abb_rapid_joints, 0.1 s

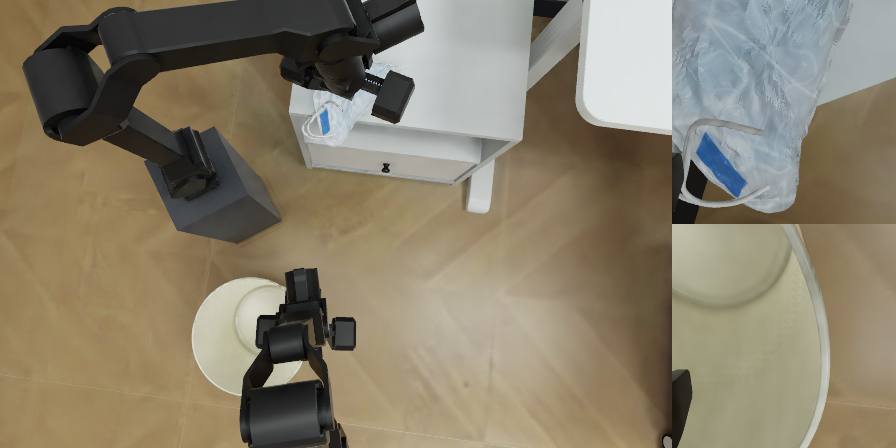R joints 71 119 26 -6 -7 9, 29 -98 -151, -17 -12 -98, 87 -49 -10, 86. L joints -5 87 66 -59 0 -43, 294 220 98, 17 -2 -99, 60 -79 12, 86. Camera 155 -6 749, 4 9 -100, 89 -46 -1
T_ROB_R: MoveAbsJ [70.7,119.4,25.7,-6.0,-7.3,9.2], vmax, fine, tool0;
T_ROB_R: g_MoveTo 85.8;
T_ROB_L: MoveAbsJ [-5.4,86.5,65.7,-59.1,0.3,-42.9], vmax, fine, tool0;
T_ROB_L: g_MoveTo 86.0;

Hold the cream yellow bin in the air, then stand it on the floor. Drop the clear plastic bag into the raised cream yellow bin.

T_ROB_R: MoveAbsJ [70.8,119.4,25.7,-6.3,-7.3,9.2], vmax, fine, tool0;
T_ROB_L: MoveAbsJ [-6.3,90.4,64.1,-62.1,0.7,-51.6], vmax, fine, tool0;
